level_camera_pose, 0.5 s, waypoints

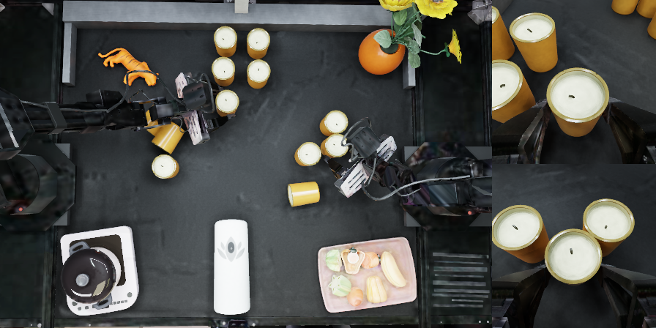R 228 824 92, -47 75 47, 71 0 70, 48. L -26 817 193, 84 49 24, 28 -1 -96, 48. Camera 856, 3 100 7, 100 -3 0
R557706273453575547571500570048 L494704298584549524528499404048

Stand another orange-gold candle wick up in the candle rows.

R558706273455575548572499570006 L492706299583551524528499404055
